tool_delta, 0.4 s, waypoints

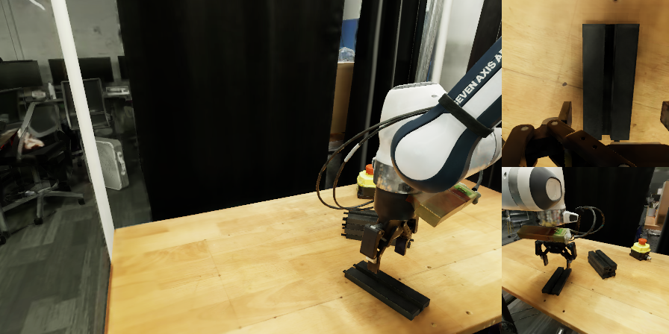R 258 412 530, 0 100 -1, -81 -1 -58, 84. Camera 480, -1 35 93, 100 3 0

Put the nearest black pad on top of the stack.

R500500559501500500501
